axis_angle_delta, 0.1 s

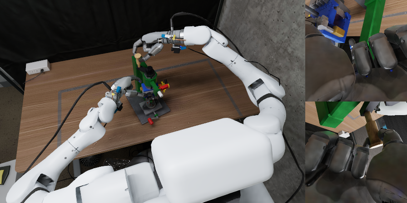R 532 15 382, -23 60 -77, -93 -36 1, 18, tips -59 -150 230, -57 -177 232, -30 -144 134, -9 -147 131, 10 -154 122. L 486 23 213, 3 -62 -79, 100 5 0, 72, tips -71 126 225, -71 213 226, -30 153 127, -9 155 124, 10 161 115. Camera -82 119 993, 52 -14 -84, -27 -96 0

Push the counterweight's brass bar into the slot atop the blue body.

right position: 0.0 0.0 0.0; gripper: 0.8; thumb: 0.0 0.1 0.0
left position: -0.2 -1.1 0.2; rotation: -0.54 -0.48 -0.69 0.5; gripper: 7.5; thumb: 0.0 0.1 0.0; index: 0.0 -0.1 0.0; ring: 0.0 0.0 0.0
